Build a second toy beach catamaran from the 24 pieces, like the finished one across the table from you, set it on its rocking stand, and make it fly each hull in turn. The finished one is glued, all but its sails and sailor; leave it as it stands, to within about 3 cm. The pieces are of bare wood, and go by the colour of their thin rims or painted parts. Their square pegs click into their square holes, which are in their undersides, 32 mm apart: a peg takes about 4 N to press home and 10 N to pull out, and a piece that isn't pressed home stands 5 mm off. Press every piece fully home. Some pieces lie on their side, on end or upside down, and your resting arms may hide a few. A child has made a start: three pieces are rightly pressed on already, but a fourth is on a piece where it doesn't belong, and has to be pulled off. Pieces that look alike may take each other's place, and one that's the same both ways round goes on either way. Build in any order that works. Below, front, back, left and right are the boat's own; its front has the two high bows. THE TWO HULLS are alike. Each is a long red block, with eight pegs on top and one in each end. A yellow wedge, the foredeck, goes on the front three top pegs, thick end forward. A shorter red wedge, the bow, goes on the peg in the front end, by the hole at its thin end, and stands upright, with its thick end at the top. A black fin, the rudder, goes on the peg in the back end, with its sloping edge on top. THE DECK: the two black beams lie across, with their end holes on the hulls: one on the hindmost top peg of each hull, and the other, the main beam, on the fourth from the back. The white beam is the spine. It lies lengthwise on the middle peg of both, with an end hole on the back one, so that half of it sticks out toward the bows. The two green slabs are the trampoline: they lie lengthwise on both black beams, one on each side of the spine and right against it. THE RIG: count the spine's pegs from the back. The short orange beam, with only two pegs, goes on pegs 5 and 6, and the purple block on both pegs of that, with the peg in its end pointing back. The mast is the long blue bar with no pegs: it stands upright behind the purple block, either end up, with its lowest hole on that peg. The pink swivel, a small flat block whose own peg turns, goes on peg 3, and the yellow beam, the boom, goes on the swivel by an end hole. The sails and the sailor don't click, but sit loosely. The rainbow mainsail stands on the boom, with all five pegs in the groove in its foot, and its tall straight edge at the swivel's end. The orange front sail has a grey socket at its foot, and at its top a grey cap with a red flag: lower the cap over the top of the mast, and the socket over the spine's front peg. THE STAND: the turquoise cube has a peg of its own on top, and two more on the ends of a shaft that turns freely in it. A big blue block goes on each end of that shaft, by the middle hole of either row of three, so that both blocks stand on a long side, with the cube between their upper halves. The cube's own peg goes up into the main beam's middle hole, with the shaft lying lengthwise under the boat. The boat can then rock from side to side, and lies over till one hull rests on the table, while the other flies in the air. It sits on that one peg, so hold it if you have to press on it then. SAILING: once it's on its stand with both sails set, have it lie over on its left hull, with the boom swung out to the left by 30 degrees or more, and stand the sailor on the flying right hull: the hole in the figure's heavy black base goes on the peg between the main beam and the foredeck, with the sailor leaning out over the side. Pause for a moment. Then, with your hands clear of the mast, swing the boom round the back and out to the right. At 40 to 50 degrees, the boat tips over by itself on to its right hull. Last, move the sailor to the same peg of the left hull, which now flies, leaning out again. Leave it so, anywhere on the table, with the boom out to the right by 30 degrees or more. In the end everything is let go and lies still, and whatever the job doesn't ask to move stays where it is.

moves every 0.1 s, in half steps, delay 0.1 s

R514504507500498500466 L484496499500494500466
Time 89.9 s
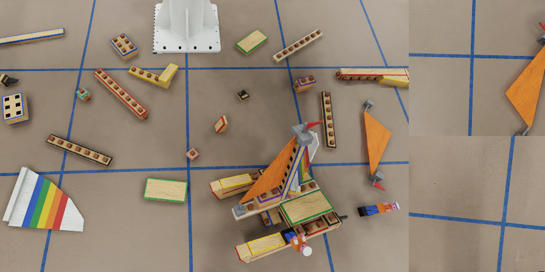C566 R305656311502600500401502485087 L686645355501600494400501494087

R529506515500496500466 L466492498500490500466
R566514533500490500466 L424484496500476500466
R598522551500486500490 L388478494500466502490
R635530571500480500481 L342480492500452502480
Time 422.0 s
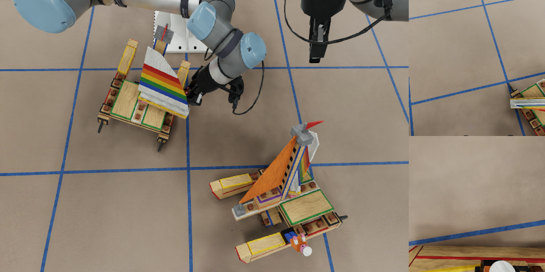C566 R490686371447584511482501402037 L565610352529595494480500402046

R500500500500500500464
R500498500
R500500500500500500473
R500500500500500500473
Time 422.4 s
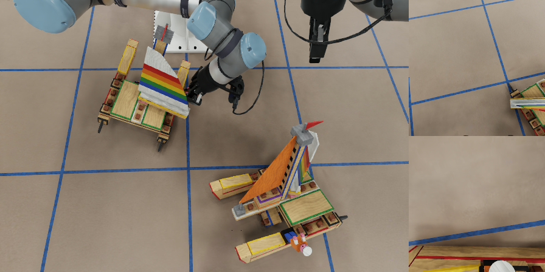C566 R490686371447584511482501402028 L565610352529595494480500402046

R506482498500500500473
R512466497
R522440507504500498490
R535416514508500496490
R539416528514500495490
R540422538518502493490
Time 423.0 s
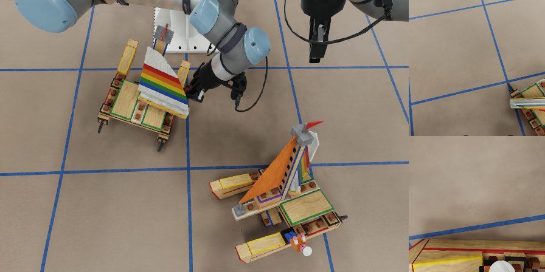C566 R493678373448584513482504402028 L565610352529595494480500402046

R541426554527502489490
R541428564533502488490
R544410592543496476490
R542392616554490465490
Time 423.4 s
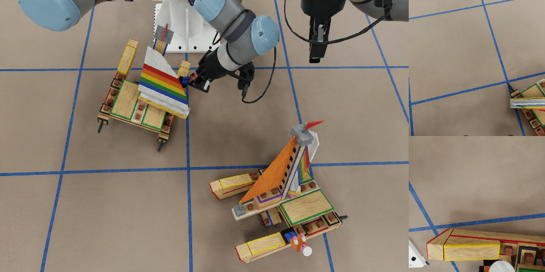C566 R498669381452584525482518403028 L565610352529595494480500402046

R524378629556476451490
R501372634557464441490
R456378624549444430490
R418384614542430424490
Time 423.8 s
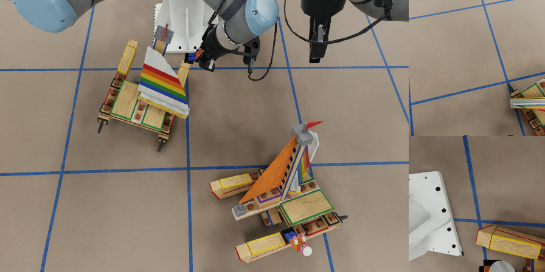C566 R499654396468586539502542409028 L565610352529595494480500402046

R369398594530412419490
R332412578520398419490
R301432556510386422490
R280446541504378428490
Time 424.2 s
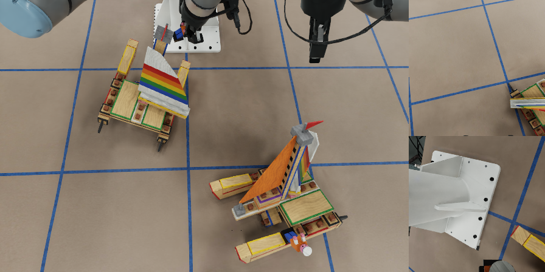C566 R481643406482590539551542425028 L565610352529595494480500402046

R267464525497372436490
R259478512495370444490
R258492500492364452490
R260504490492360458490
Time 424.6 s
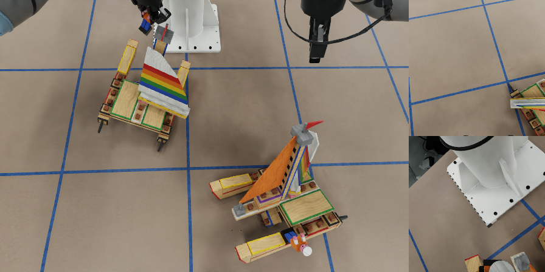C566 R456641408487594530587525458028 L565610352529595494480500402046

R273518479494354466490
R285526471495352470490
R320538459497350476490
R350546449499352478490
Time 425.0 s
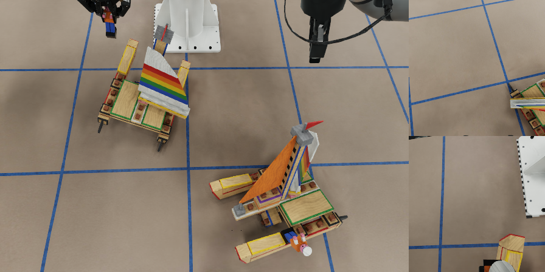C566 R429643405486597519598510517028 L565610352529595494480500402046

R403552437499356480490
R445556429499362482490
R504560416497368480490
R549564406495374480490
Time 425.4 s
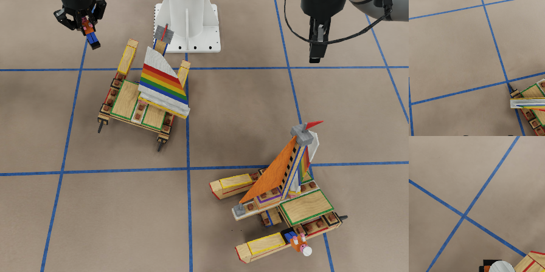C566 R418649398486599510572503569028 L565610352529595494480500402046

R583560406495390478490
R605554409493404478490
R596552425493426480490
R581552440495444484490
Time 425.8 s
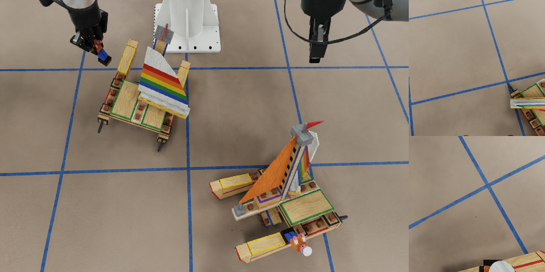C566 R428657387492600503535500594028 L565610352529595494480500402046

R552548461496464490490
R529546475496478494490
R515534487498488496490
R506522494498494498490
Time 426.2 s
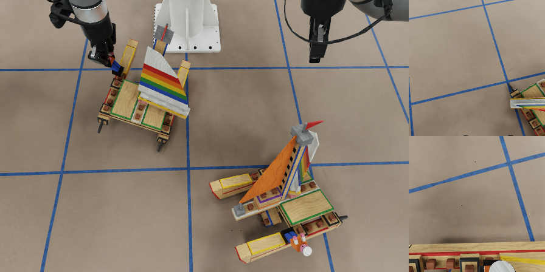C566 R434662382497600500520500598028 L565610352529595494480500402046

R502514498
R500508500
R500506500
R500504500
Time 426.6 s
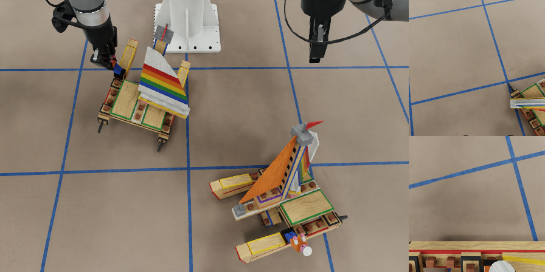C566 R434663382497600500520500598028 L565610352529595494480500402046

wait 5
R500502500
R500502502
R500504502
R498506502
R498506502
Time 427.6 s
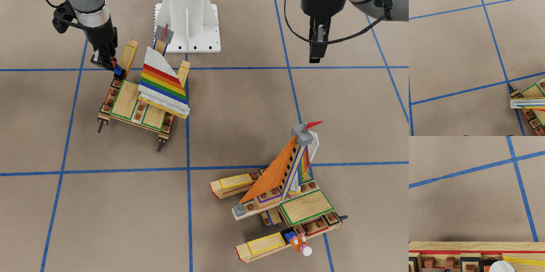C566 R434664382497600500519501598028 L565610352529595494480500402046

R498508500
R498508500
R498506500
R498506500
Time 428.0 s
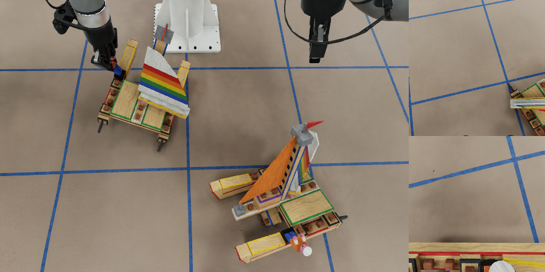C566 R434665382497600500519501598028 L565610352529595494480500402046

R496506502
R496506502
R496506502
R496506500
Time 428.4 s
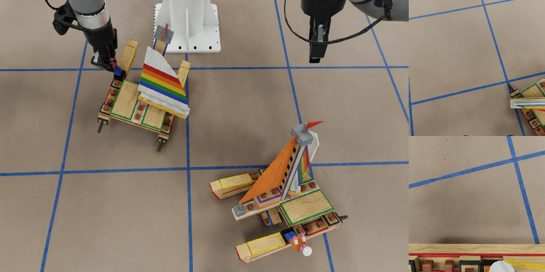C566 R434666382497600500519501598028 L565610352529595494480500402046

R496508500
R496506500
R498508500
R498508500
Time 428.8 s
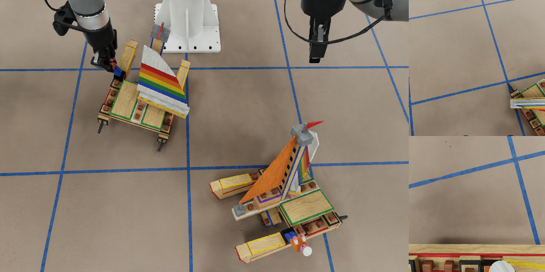C566 R433667382497600500519501598028 L565610352529595494480500402046

R498508500
R500508500
R498508500
R500506500
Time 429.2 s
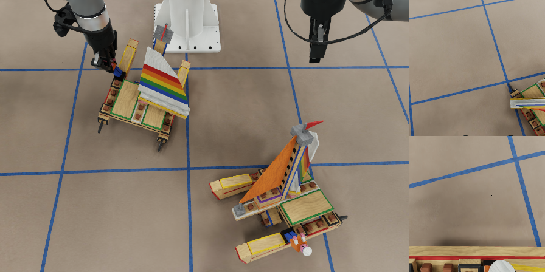C566 R433668382497600500519501598028 L565610352529595494480500402046

hold
hold
hold
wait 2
R500500500500500500518
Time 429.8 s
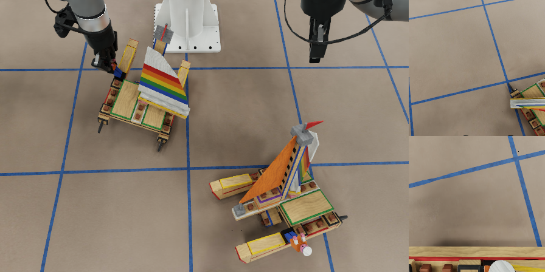C566 R433668382497600500519501598028 L564610352529595494480500402046

R500498500500500500518
R500500500500500500518
R500500500500500500518
R500482500500500500513
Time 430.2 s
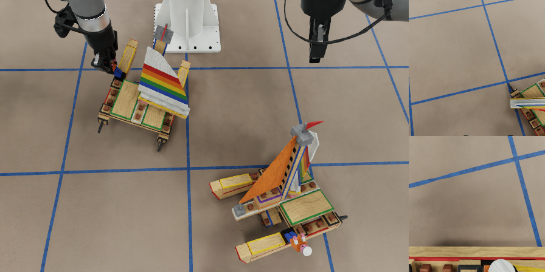C566 R433668382497600500519501598046 L564610352529595494480500402046

R500466500
R502428500
R504394500
R504382500
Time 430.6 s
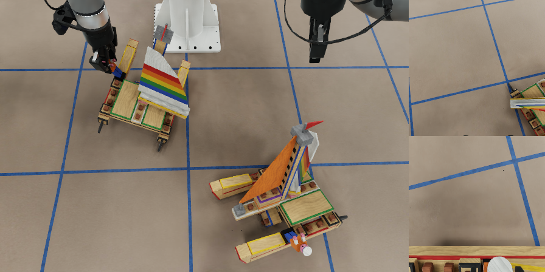C566 R433661382497600500519501598046 L564610352529595494480500402046

R504378500
R504398500
R504418500
R502446500
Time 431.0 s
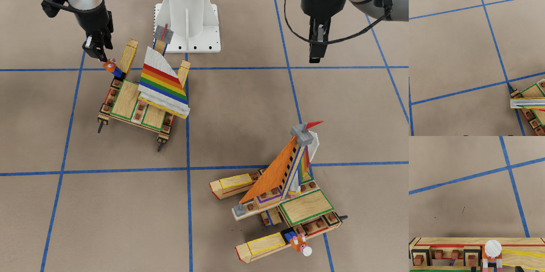C566 R433649383497600500519501598046 L564610352529595494480500402046

R502466498
R502480498
R502490498
R500494500
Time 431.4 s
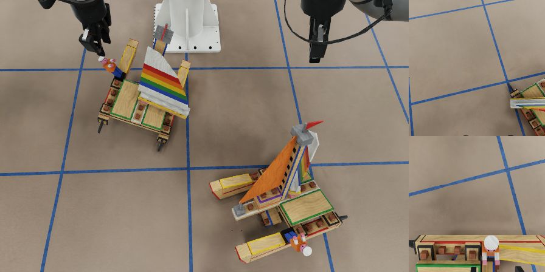C566 R434646382497600500519501598046 L564610352529595494480500402046

R500496500
hold
hold
hold
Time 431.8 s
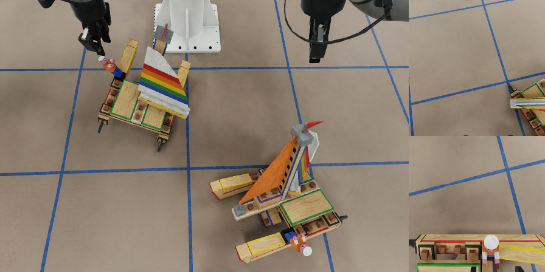C566 R434646382497600500519501598046 L564610352529595494480500402046

hold
hold
hold
hold
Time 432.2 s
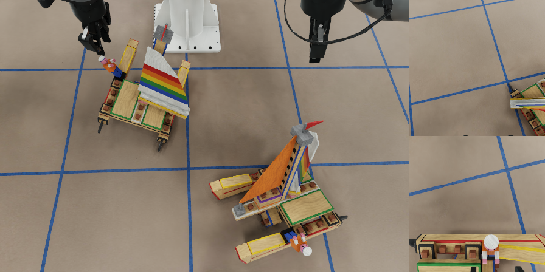C566 R434645382497600500519501598046 L564610352529595494480500402046

hold
hold
hold
hold
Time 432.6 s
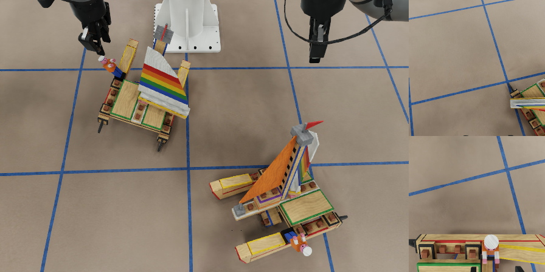C566 R434645382497600500519501598046 L565610352529595494480500402046

hold
hold
hold
hold
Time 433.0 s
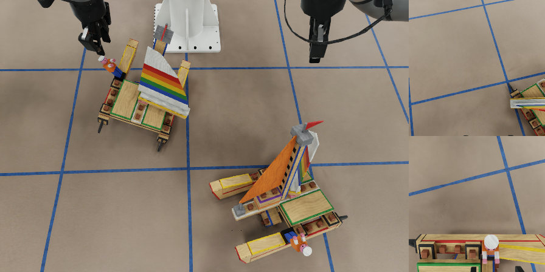C566 R434645382497600500519501598046 L565610352529595494480500402046

done
